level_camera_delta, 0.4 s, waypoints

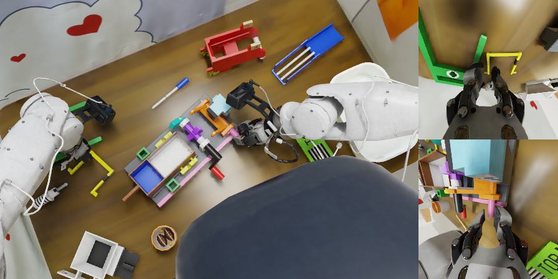R 76 967 217, -61 79 -3, 59 48 65, 20. L -321 979 180, -6 100 -6, 74 1 -67, 16. Camera 1030, 0 98 21, 100 0 0

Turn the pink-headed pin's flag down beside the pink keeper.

R504503505477501523499 L500500500500500500499
